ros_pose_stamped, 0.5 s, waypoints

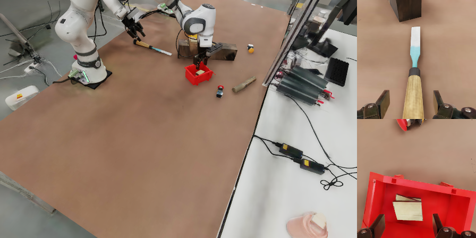R 564 -178 91, 8 -3 -100, -32 -95 0, 68. L 58 -83 70, 70 7 -71, 10 -99 0, 62. Camera 848 -1162 870, -23 56 -80, 89 45 6
right_pose: {position: {x: 0.5642, y: -0.1776, z: 0.0910}, orientation: {x: 0.986, y: -0.163, z: 0.040, w: 0.008}}
right_gripper: {position: 0.0677}
left_pose: {position: {x: 0.0585, y: -0.0831, z: 0.0696}, orientation: {x: -0.924, y: -0.046, z: -0.380, w: 0.020}}
left_gripper: {position: 0.0622}

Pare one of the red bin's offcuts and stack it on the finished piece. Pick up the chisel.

right_pose: {position: {x: 0.5601, y: -0.1717, z: 0.0433}, orientation: {x: 0.992, y: -0.119, z: 0.042, w: 0.007}}
right_gripper: {position: 0.0676}
left_pose: {position: {x: 0.0667, y: -0.0831, z: 0.0219}, orientation: {x: -0.924, y: -0.046, z: -0.380, w: 0.018}}
